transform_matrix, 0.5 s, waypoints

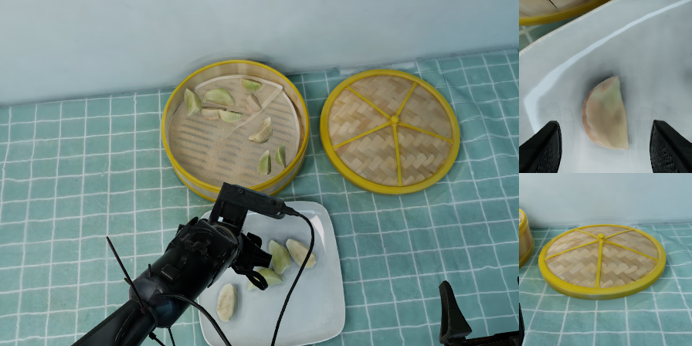R 181 -295 168, 97 -2 -22, -2 -100 -1, 99. L 316 31 50, 25 -10 -96, -46 -89 -2, 48. Camera 149 8 773, 36 -5 -93, -14 -99 0
right matrix: 0.224 -0.020 0.974 0.181 -0.016 -1.000 -0.017 -0.295 0.974 -0.012 -0.225 0.168; gripper: 0.099
left matrix: 0.853 -0.457 0.252 0.316 -0.446 -0.889 -0.104 0.031 0.271 -0.023 -0.962 0.050; gripper: 0.048

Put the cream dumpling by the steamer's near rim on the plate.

right matrix: 0.224 -0.020 0.974 0.181 -0.015 -1.000 -0.017 -0.295 0.974 -0.011 -0.224 0.168
left matrix: 0.465 -0.879 0.104 0.283 -0.874 -0.475 -0.101 0.010 0.139 -0.044 -0.989 0.091
